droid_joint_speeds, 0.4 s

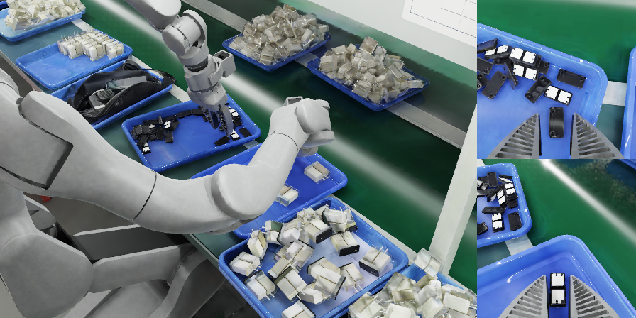R joints -39 -31 -48 -74 18 -41 44, 667 -49 29, 34 56 -76, 86 -52 0, 27. L joints -18 29 129 -92 -162 11 51, 593 119 54, 31 4 -95, 14 -99 0, 40. Camera -121 -813 910, 49 59 -64, 77 -64 -1

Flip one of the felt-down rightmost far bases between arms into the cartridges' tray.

[0.00, -0.02, 0.01, -0.05, 0.01, -0.03, 0.01, 0.77, 0.06, -0.03, 0.01, 0.04, 0.03, -0.02, -0.03, 0.77]
